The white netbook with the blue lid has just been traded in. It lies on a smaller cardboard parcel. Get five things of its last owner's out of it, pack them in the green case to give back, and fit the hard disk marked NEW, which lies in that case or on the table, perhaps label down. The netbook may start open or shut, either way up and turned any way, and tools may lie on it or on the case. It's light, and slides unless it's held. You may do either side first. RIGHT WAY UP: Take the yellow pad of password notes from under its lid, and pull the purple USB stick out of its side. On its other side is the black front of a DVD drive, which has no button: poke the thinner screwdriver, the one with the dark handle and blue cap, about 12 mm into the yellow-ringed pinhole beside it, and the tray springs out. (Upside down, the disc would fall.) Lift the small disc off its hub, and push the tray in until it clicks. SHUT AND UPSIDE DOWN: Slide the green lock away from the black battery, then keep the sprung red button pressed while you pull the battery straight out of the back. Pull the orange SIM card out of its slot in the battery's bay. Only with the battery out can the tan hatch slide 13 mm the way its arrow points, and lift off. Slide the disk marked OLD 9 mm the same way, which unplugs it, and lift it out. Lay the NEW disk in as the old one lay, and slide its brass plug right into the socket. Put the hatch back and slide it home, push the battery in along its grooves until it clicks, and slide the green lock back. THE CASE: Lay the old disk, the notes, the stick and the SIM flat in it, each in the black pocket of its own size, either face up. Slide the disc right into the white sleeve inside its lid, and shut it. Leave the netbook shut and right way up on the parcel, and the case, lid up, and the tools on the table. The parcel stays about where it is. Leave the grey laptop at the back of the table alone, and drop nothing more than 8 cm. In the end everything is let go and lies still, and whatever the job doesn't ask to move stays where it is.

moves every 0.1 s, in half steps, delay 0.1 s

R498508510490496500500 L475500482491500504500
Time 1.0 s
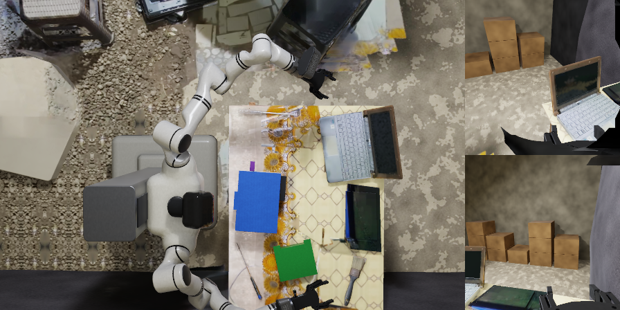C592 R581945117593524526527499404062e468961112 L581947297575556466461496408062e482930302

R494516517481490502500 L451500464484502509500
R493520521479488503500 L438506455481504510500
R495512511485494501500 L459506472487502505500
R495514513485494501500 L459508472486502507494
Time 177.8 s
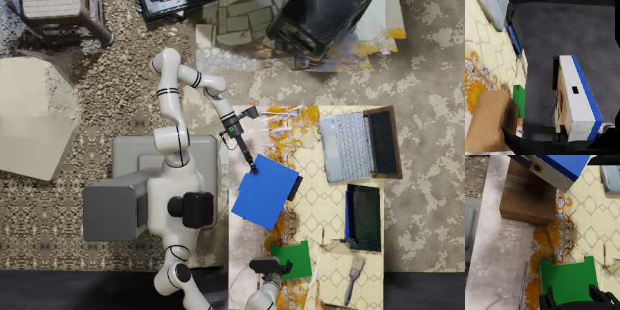C592 R538969137522596518597476509061e486910089 L515950222547502412500400498035e435920314

L474540461496478499490e420568453
L475534464494480499490e422566447
L478532462494478499490
L476534460494478499490
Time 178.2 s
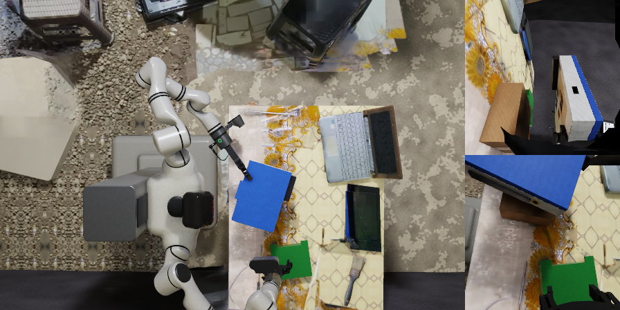C592 R538969137522596518597476509061e486911089 L510959216558503418501400497035e423930307

L479530465494478499490
L486524472494482499490
L491520477494486499490
L492514480495490497490
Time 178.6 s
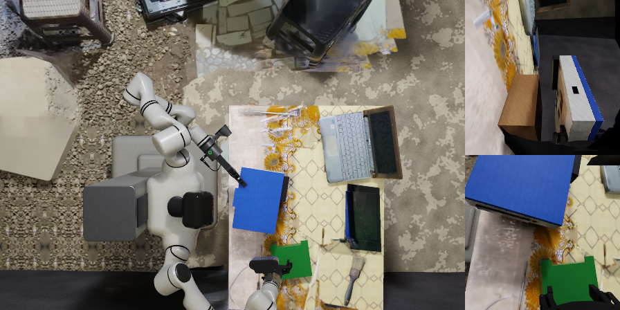C592 R538969137522596518597476509061e486911089 L505970209569503428502400497035e409939293

L493506484495492497490
L497500487495494497490
L500498492497496497490
L501498494
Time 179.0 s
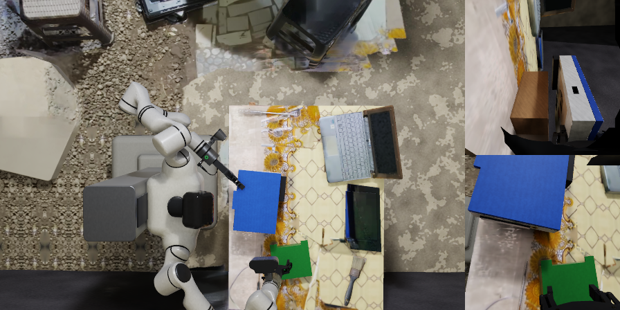C592 R538969137522596518597476509061e486911089 L504974207573503432502400498035e405942286

L501498496
L501498494
L501498494495500495490
L501494494495500495490
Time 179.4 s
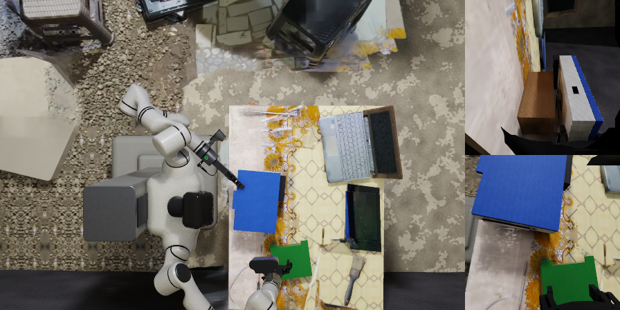C592 R538969137522596518597476509061e486911089 L504977207574503432502400498035e405943284

L503488495
L503482497
L501484496
L501484496
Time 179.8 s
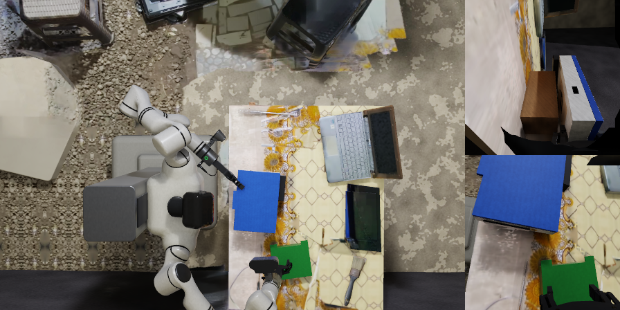C592 R538969137522596518597476509061e486911089 L504978206574502433501400499035e405944283

L501484496
L501484496
L501484496
L503484497
L503484497
L500486498
L500488498
L502488498
L502490498
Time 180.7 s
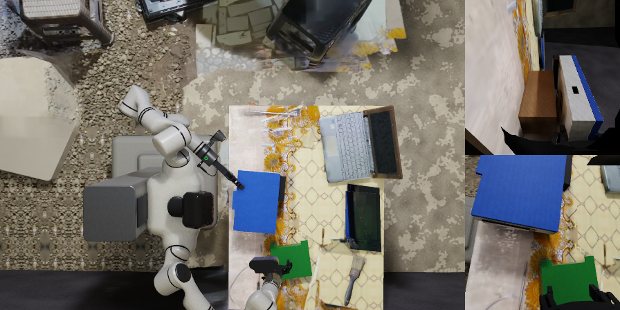C592 R538969137522596518597476509061e486911089 L503978206574501432501400499035e405944283

L502490498
L502490498
L502490498
L502490498
L502490498
L502490498
L500492498
hold
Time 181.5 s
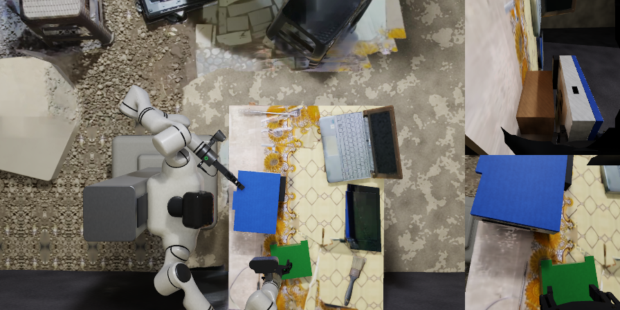C592 R538969137522596518597476509061e486911089 L504977206574501432500400499035e405944283

hold
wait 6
L500504500
L500510500
L500514500
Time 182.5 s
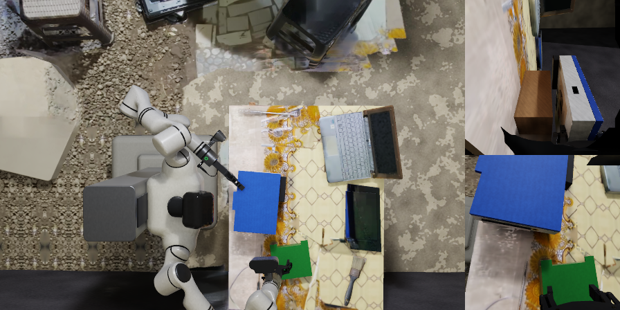C592 R538969137522596518597476509061e486911089 L504977206574500432500400500035e405945283

L502514500
L502512500
L502514502
L500514502
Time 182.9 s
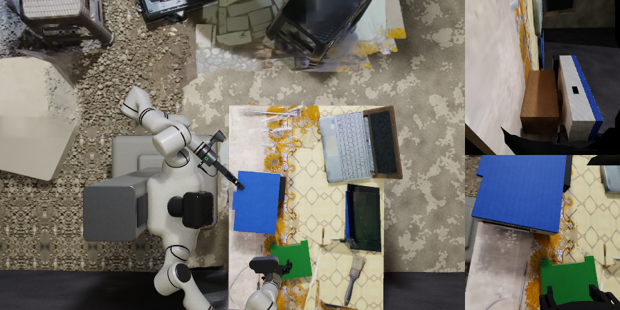C592 R538969137522596518597476509061e486911089 L504979206574500432500400500035e406946282

L500516502
L502510500
L502504500
hold
